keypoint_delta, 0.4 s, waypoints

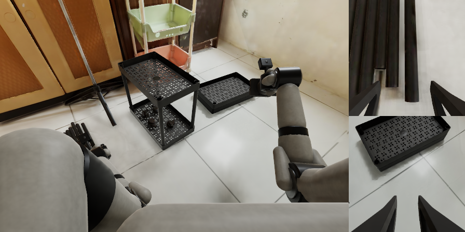R 339 451 594, 3 71 71, 100 0 -4, 26. L -373 705 433, -38 75 54, 81 -1 59, 60. Base. Camera 741, 0 71 70, 100 0 0

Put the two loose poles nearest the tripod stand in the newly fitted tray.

R500500500495500500504500500 L497500502496499498503499503 B500500500
